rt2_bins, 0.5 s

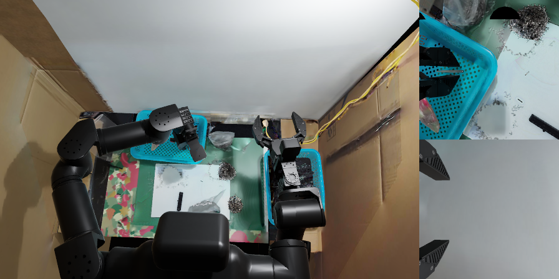R 482 -242 278, 96 13 -24, 13 -99 1, 108. L 434 60 31, 6 3 -100, -43 90 0, 17. Camera 80 -49 1229, 30 2 -95, 3 -100 -1

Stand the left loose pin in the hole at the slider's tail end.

0 128 128 128 128 128 128 0 96 130 170 126 134 98 225
